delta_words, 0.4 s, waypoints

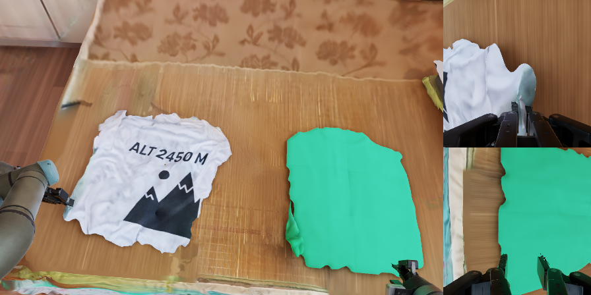R 493 1095 222, 3 85 52, 6 -52 85, 40. L -517 1205 481, 61 79 -6, -78 61 11, 9. Camera 1257, 0 86 50, 100 0 0

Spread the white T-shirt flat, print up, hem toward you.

R up 1 tipaway 0 open 1 L left 3 up 6 tipaway 0 open 30
